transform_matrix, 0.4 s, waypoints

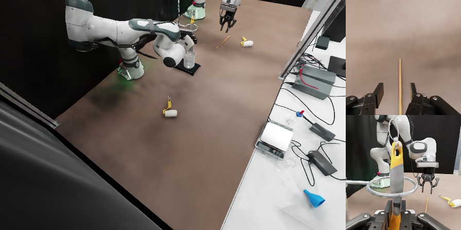R 349 -253 285, -19 98 -11, 98 19 0, 17. L 425 181 126, -3 -41 -91, -99 14 -3, 47. Camera 844 -1138 868, -35 42 -84, 83 56 -6
right matrix: -0.016 0.982 -0.189 0.349 0.111 0.189 0.976 -0.253 0.994 -0.005 -0.113 0.285; gripper: 0.017
left matrix: -0.135 -0.990 -0.033 0.425 -0.901 0.137 -0.412 0.181 0.412 -0.026 -0.911 0.126; gripper: 0.047

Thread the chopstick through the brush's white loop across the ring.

right matrix: 0.003 0.984 -0.180 0.343 0.006 0.180 0.984 -0.244 1.000 -0.004 -0.006 0.294; gripper: 0.000
left matrix: -0.100 -0.994 -0.044 0.428 -0.925 0.109 -0.363 0.250 0.366 0.005 -0.931 0.127; gripper: 0.041
